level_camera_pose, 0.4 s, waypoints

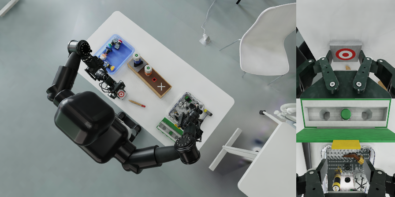R 217 1176 54, -3 100 -3, -79 0 62, 66. L -196 1302 268, 33 91 -27, 63 0 77, 62. Camera 1316, 0 98 18, 100 0 0
R554794263497600497421500562066 L451825317533591473563500577062

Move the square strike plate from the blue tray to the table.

R554794263497600497421500562026 L451825317533590473564499577079
